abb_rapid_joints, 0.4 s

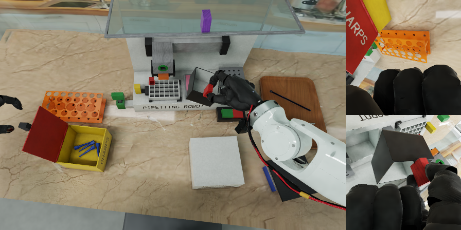R joints -40 -34 10 -102 14 9 -17, 503 -69 214, 9 91 -41, -99 14 9, 21, tips -25 -117 187, -9 -150 197, -24 -119 108, -11 -113 98, 0 -120 88. L joints 122 -26 -117 -79 -2 -36 -35, 368 470 186, -7 -74 -67, 94 18 -29, 62, tips -65 115 201, -51 186 198, -32 128 106, -16 126 95, -5 130 83. Camera 164 13 777, 41 3 -91, 9 -100 1
T_ROB_R: MoveAbsJ [-39.6,-34.4,9.6,-102.0,14.2,8.5,-16.9], vmax, fine, tool0;
T_ROB_R: g_MoveTo 20.6;
T_ROB_R: Set_thumb [-25.2,-116.5,186.6];
T_ROB_R: Set_index [-8.6,-150.5,196.8];
T_ROB_R: Set_middle [-24.1,-118.9,108.3];
T_ROB_R: Set_ring [-11.0,-113.1,98.4];
T_ROB_R: Set_little [0.0,-120.2,88.3];
T_ROB_L: MoveAbsJ [121.9,-25.8,-117.2,-79.3,-2.0,-35.7,-35.1], vmax, fine, tool0;
T_ROB_L: g_MoveTo 62.0;
T_ROB_L: Set_thumb [-64.7,115.3,201.1];
T_ROB_L: Set_index [-50.7,185.6,198.2];
T_ROB_L: Set_middle [-32.1,128.0,105.6];
T_ROB_L: Set_ring [-15.7,125.8,94.9];
T_ROB_L: Set_little [-5.2,130.1,83.0];

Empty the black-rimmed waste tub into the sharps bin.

T_ROB_R: MoveAbsJ [-38.1,-38.7,8.0,-88.8,3.9,-2.0,-15.1], vmax, fine, tool0;
T_ROB_R: g_MoveTo 0.0;
T_ROB_R: Set_thumb [-25.7,-116.8,186.6];
T_ROB_R: Set_index [-8.8,-150.8,197.1];
T_ROB_R: Set_ring [-11.1,-113.3,98.2];
T_ROB_R: Set_little [-0.1,-120.2,88.3];
T_ROB_L: MoveAbsJ [121.9,-25.9,-117.3,-79.3,-2.0,-35.7,-35.1], vmax, fine, tool0;
T_ROB_L: g_MoveTo 64.1;
T_ROB_L: Set_thumb [-64.4,115.5,201.1];
T_ROB_L: Set_index [-50.4,185.4,198.2];
